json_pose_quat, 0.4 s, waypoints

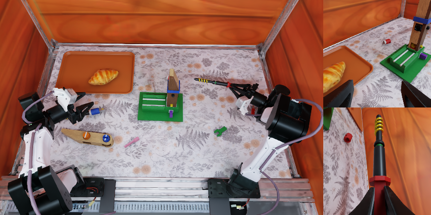R 406 -325 137, 57 82 -4, 26 -13 96, 13. L 287 268 211, 66 -71 -24, -74 -67 -2, 51. Camera -146 5 957, 48 -2 -88, 0 -100 3
{"right": {"position": [0.406, -0.325, 0.137], "rotation": [0.109, 0.316, 0.649, 0.683], "gripper": 0.013}, "left": {"position": [0.287, 0.268, 0.211], "rotation": [0.243, 0.719, -0.323, 0.565], "gripper": 0.051}}

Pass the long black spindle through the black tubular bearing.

{"right": {"position": [0.361, -0.302, 0.154], "rotation": [0.187, 0.213, 0.676, 0.680], "gripper": 0.000}, "left": {"gripper": 0.052}}
